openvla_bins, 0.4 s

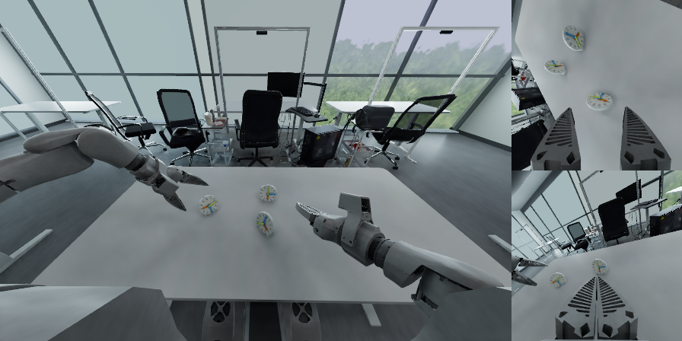R 152 126 516, -40 -14 91, 89 17 41, 0. L -251 106 609, 37 52 77, -62 76 -22, 119. Base. Camera 576, 0 -81 -59

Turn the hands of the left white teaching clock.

128 128 128 128 128 128 0 134 146 142 125 129 127 255 128 128 128
